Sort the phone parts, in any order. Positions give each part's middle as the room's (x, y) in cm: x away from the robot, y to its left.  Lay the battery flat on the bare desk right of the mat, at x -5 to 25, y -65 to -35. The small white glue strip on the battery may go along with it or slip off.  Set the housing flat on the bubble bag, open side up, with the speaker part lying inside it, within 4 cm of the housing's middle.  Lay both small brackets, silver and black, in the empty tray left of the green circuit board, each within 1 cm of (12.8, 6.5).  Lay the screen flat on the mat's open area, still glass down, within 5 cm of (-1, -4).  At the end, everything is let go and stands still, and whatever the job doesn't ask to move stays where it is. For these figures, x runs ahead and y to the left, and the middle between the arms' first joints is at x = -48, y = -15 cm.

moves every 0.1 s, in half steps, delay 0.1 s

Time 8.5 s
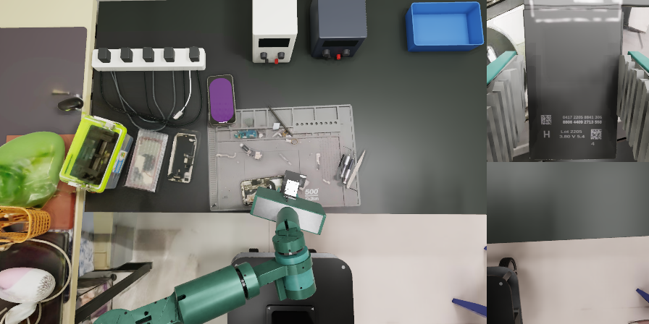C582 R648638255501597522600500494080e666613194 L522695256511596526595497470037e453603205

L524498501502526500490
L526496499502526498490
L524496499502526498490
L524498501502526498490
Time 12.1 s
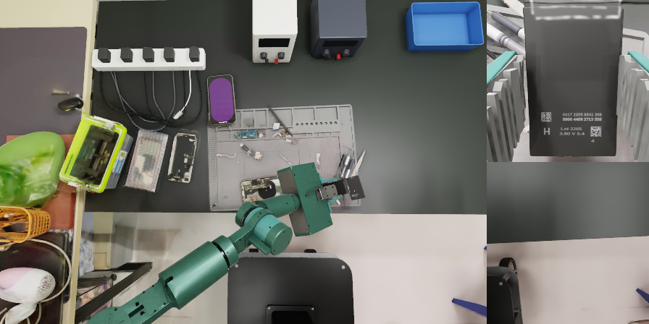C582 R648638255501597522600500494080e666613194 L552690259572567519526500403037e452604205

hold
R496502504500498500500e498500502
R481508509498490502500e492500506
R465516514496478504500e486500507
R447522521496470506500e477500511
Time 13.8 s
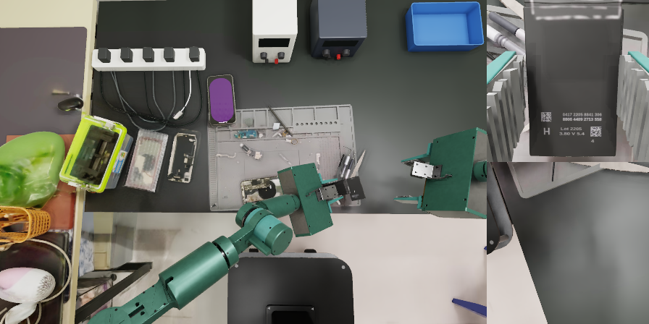C582 R581668262474596497525510596080e638608207 L553690259572567519526500403037e452604205

R431540482508450498500e459480516
R445536485508456498500e467482512
R457530488508462498500e471484511
R466524490506470498500e478488509
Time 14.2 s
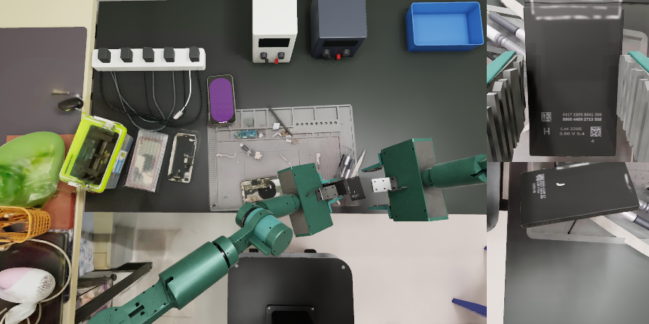C582 R567677258476597493488504599080e630604210 L553690259572567519526500403037e452604205

R478518493504480498500e484490505
R488508497504488500500e492496504
R496502498e498498500
hold
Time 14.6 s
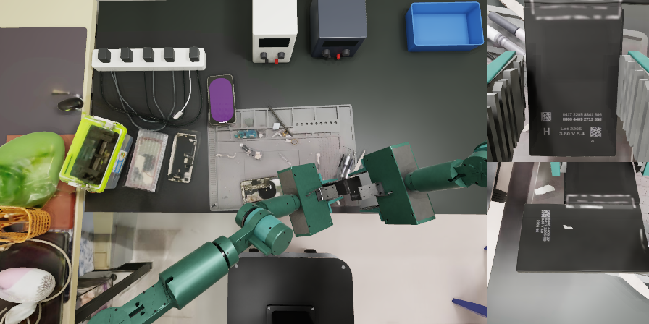C582 R563680257477597493474501597080e627602211 L553690259572567519526500403037e452604205

hold
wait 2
R500500500500500498491 L502498500
R500500500500500498491 L504496498
L504494496
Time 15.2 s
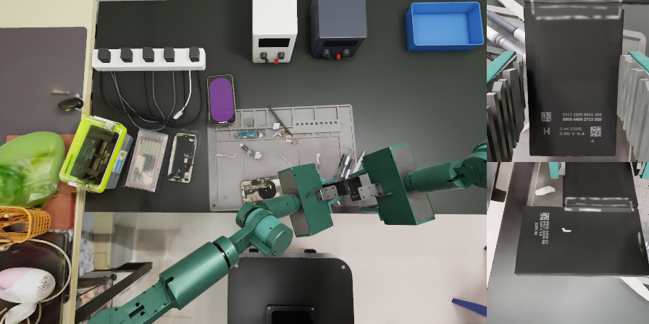C582 R563680257478597493474501597073e627602211 L553690258572567519526499403037e452604206

L502496496
L502496498
L502496500
hold
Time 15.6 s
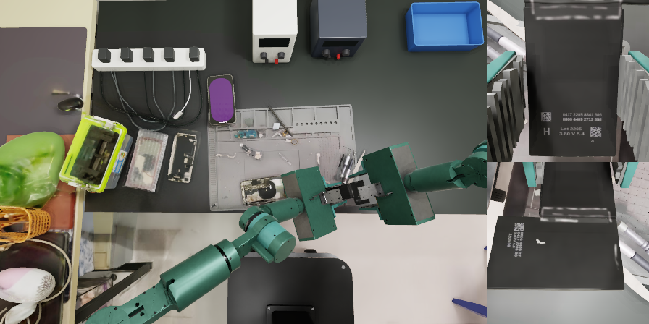C582 R563680257478597493474501597071e627602211 L554689256572567518525499403037e451604206

L502498500
L502496498
L502496498
L502496498
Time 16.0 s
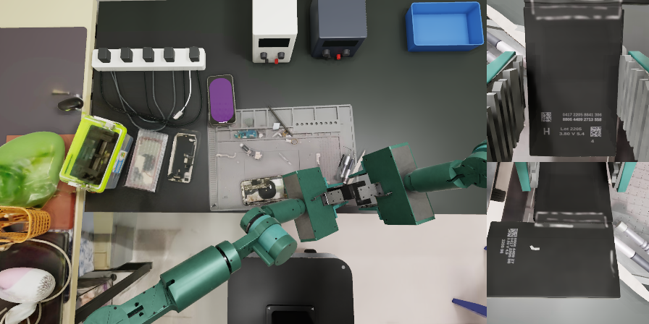C582 R563680257478597493474501597071e627602211 L555688256572567518525498403037e451603206

L502496498
L504496498
L502498498
L502496498
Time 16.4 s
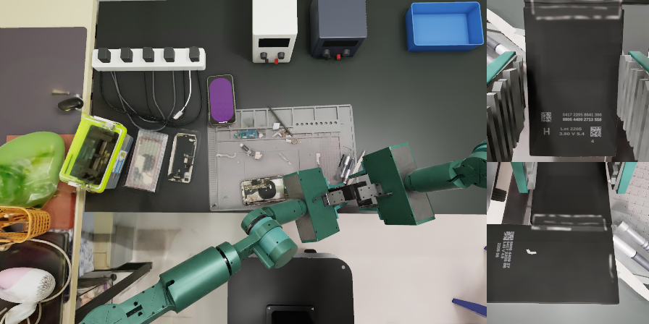C582 R563680257478597493474501597071e627602211 L556688255572567518525499403037e450603207

R500500500500500500472
R500500500500500500472
R500500500500500502482
R500500500500500500488
